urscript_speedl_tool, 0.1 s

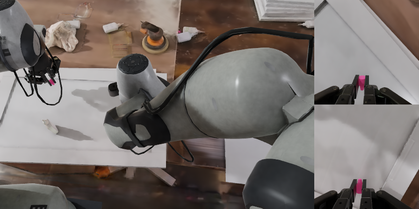R -37 791 330, 1 100 -1, 92 0 40, 13. L -362 780 503, 2 100 2, 70 -3 72, 14. Camera 865, 4 88 47, 100 -4 0

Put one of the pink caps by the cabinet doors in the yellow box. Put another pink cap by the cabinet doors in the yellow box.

speedl(in_tool([0.005, 0.142, 0.012, -0.02, 0.02, 0.26]), a=5) # right
rq_move(255) # right
speedl(in_tool([-0.114, 0.079, -0.007, 0.00, -0.02, 0.38]), a=5) # left
rq_move(255) # left
